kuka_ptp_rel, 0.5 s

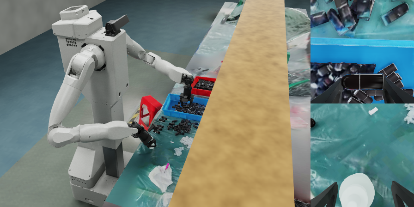R joints 13 -45 23 119 -17 -48 22, 398 -161 53, 37 45 -81, 76 -64 -1, 71. L joints 20 47 -34 -100 -29 33 84, 517 261 91, 1 -17 -98, -100 -7 0, 51. Camera 884 -1455 1307, -28 78 -56, 94 34 0

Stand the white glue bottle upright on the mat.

R: PTP_REL {A1 1.81, A2 -5.09, A3 -3.10, A4 4.34, A5 -3.90, A6 -1.20, A7 -0.74}
R: GRIP(66.5)
L: PTP_REL {A1 1.31, A2 0.73, A3 -0.79, A4 9.04, A5 3.44, A6 -6.66, A7 -4.49}
L: GRIP(45.5)
